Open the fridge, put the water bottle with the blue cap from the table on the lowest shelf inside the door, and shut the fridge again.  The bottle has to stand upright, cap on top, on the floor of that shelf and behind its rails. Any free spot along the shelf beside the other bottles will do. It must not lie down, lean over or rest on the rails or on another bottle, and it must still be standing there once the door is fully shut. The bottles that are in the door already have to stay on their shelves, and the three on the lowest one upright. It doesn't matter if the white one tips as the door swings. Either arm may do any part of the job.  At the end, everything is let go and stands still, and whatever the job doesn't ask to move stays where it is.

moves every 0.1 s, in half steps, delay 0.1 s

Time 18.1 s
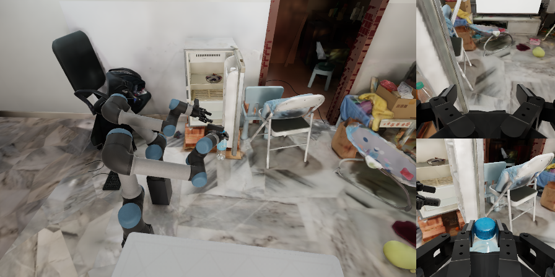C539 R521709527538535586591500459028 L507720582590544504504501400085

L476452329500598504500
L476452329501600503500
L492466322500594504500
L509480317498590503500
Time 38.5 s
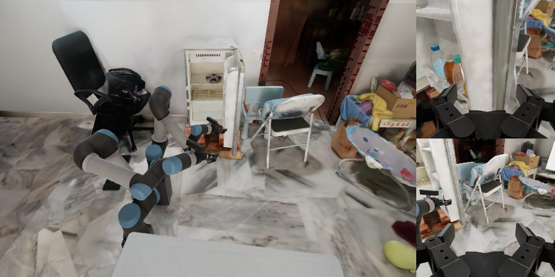C539 R503698472559535573578500437085 L529760613570535562566500425085

L707468435510452492500
L702472457509454494500
L694478474508456495500
L678484503505458496500
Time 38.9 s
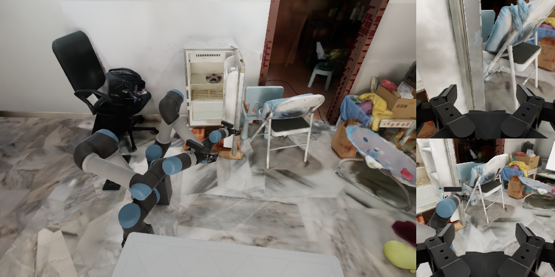C539 R503698472559535573578500437085 L555756603556530577581500442085

L664490528503460499500
L639496553500462500500
L618500572499464502500
L585502589497466501500
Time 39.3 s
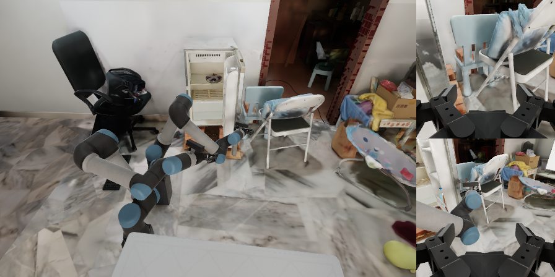C539 R503698472559535573578500437085 L575754604542529586590500456085

L558504603497466501500
L528506598497470501500
L504506590497472501500
L478506564497478501500
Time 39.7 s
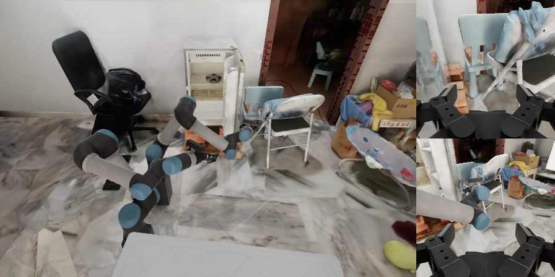C539 R503698472559535573578500437085 L583754614531530590595500467085

L462504542499486502500
L448504522499492502500
L443500509
L425498500500502500500
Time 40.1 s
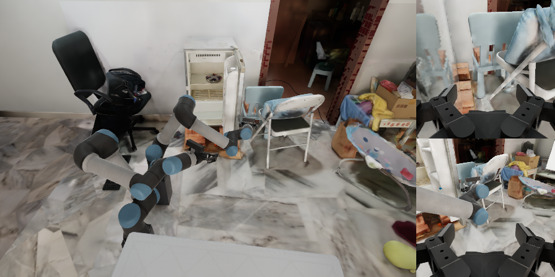C539 R503698472559535573578500437085 L580755621523531592597501475085

L409498494501504498500
L384496493501508498500
L364496494501510498500
L351496500501512498500
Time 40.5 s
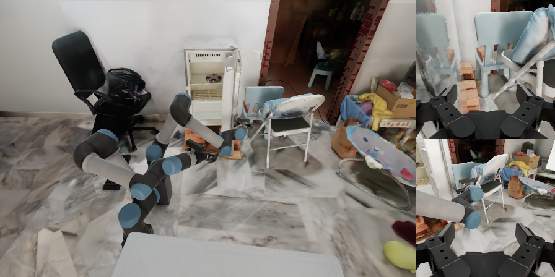C539 R503698472559535573578500437085 L569755620525531592597501474085

L341498508501514498500
L338498516501514498500
L336498524501514498500
L338500532502514501500
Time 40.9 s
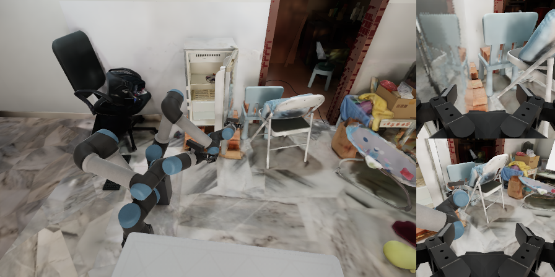C539 R503698472559535573578500437085 L551755621530530591595500469085

L338500539502514501500
L339500549502514501500
L342500556501514498500
L345500565501514498500
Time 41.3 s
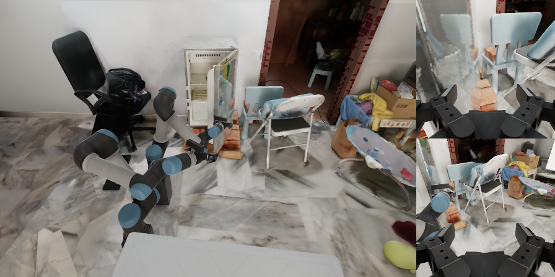C539 R503698472559535573578500437085 L531755625535529589593501463085

L348500572501514498500
L352500581501516498500
L356500586501516498500
L360500594503516499500
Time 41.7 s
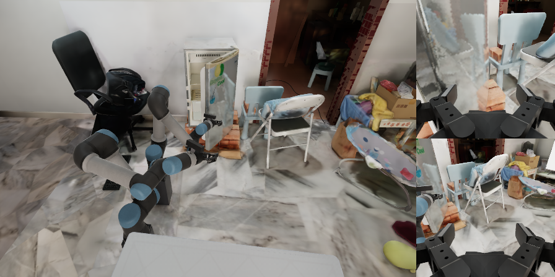C539 R503698472559535573578500437085 L513755634540529587591500458085

L364500599503514499500
L371500607503514499500
L375500612503514499500
L380500618503514499500
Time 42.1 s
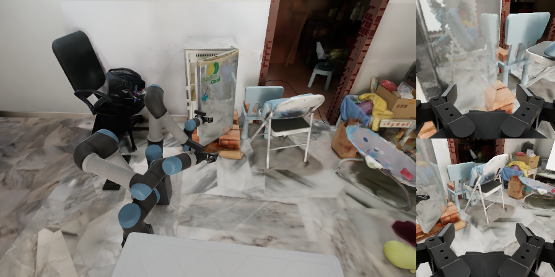C539 R503698472559535573578500437085 L497756646546529584588500452085

L385500622503514499500
L393502629503516499500
L398502632503516499500
L406502637501516498500
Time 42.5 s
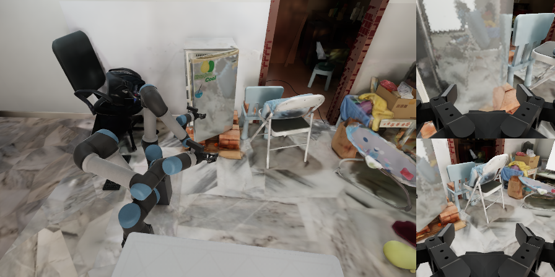C539 R503698472559535573578500437085 L485756659550528582585500448085

L410502642501516498500
L419502647501514498500
L425504652503514499500
L435504655503514499500
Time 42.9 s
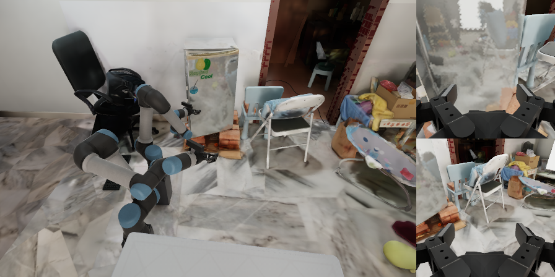C539 R503698472559535573578500437085 L473756677556527578581500442085

L443506658503514499500
L454506648501514498500
L462506639501514498500
L471506624501512498500
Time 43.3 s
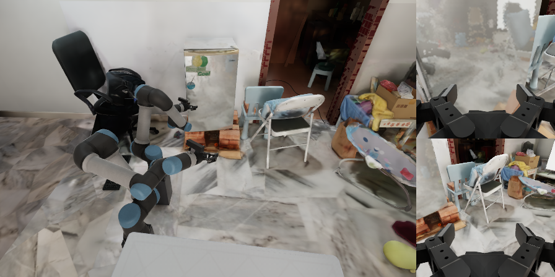C539 R503698472559535573578500437085 L467756693560527575578500438085

L479506612501510498500
L487506589500508500500
L491504570500506500500
L494504546
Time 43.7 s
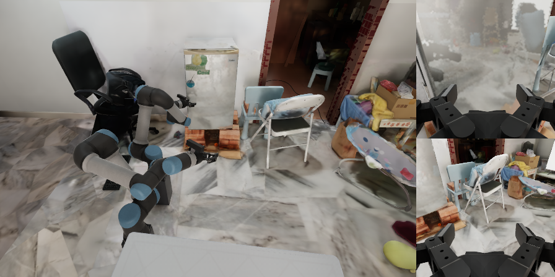C539 R503698472559535573578500437085 L464757709564526572575500434085

L496504528
L497504517
L498504511
L498502506
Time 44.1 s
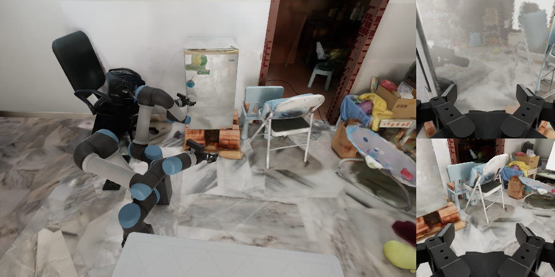C539 R503698472559535573578500437085 L463757713565526571574500433085

hold
hold
hold
hold
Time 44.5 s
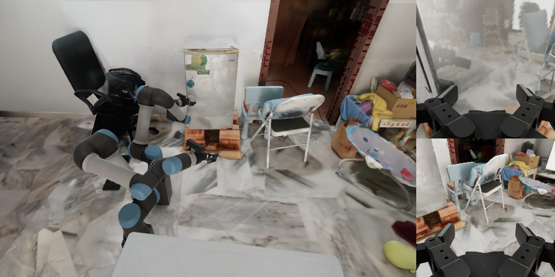C539 R503698472559535573578500437085 L463757714565526571574500432085

L492498490
L483496482
L460488463
L438480444
L409470416
L386462395
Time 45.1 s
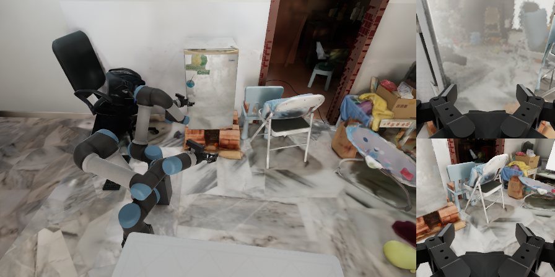C539 R503698472559535573578500437085 L459757711565527571574500433085

L382460390
L385460390
L408466409
L429472429
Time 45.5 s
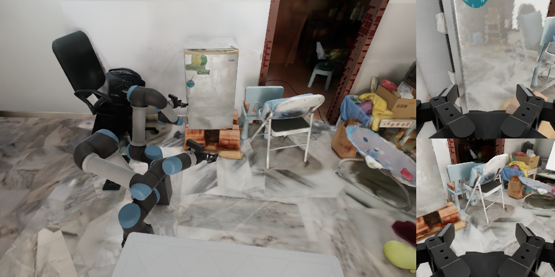C539 R503698472559535573578500437085 L445753699565527571574500433085

L454480452
L474486470
L487490483
L495492490
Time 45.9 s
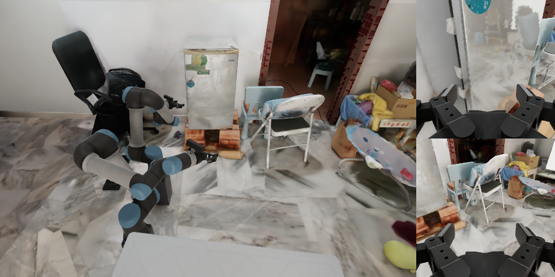C539 R503698472559535573578500437085 L438751692565526571574500433085

L500492493
L502494494
L500494496
L502496497
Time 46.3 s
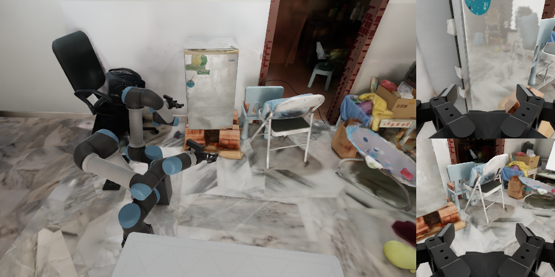C539 R503698472559535573578500437085 L438750691565526571574500433085

hold
hold
hold
hold
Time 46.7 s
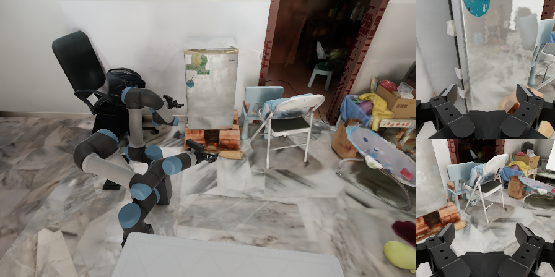C539 R503698472559535573578500437085 L438750691565526571574500433085

hold
hold
hold
hold
